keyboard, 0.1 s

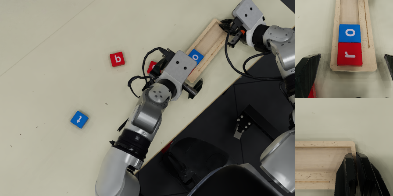R 193 832 377, -65 57 51, 62 1 78, 6. L 92 821 251, 48 64 60, 78 0 -62, 84. Camera 845, 0 98 22, 100 0 0

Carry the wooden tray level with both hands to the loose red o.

R> x6 L> f2
